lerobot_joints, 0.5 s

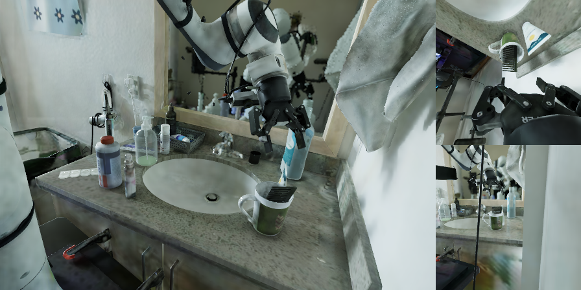R joints -15 2 -2 -118 -37 104 127, 445 -277 214, -34 -49 -80, 78 -63 6, 84. Camera -48 -370 409, 81 45 -39, 52 -85 10
{"j1.pos": -14.6, "j2.pos": 2.4, "j3.pos": -1.8, "j4.pos": -117.7, "j5.pos": -36.6, "j6.pos": 104.3, "j7.pos": 126.6, "grip.pos": 95}

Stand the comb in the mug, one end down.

{"j1.pos": -14.4, "j2.pos": 1.7, "j3.pos": -1.6, "j4.pos": -117.0, "j5.pos": -34.8, "j6.pos": 102.1, "j7.pos": 124.6, "grip.pos": 95}
